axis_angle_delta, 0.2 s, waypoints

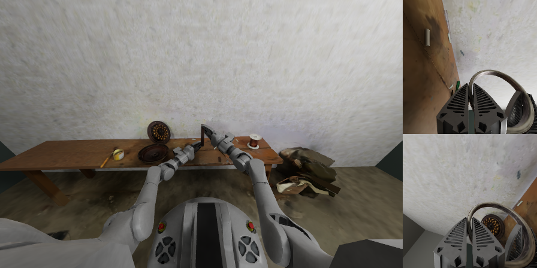R 560 9 247, 76 61 21, 25 1 -97, 14. L 579 25 100, 79 -62 2, -1 2 100, 13. Base. Camera -125 22 594, 86 0 -50, 0 -100 -1

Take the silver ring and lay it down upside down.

right position: -0.1 0.1 -0.3; rotation: -0.38 0.91 0.16 0.4; gripper: 0.1
left position: 0.1 0.4 0.1; rotation: -0.26 -0.49 0.83 0.5; gripper: 5.1
base: 0.0 0.0 0.0
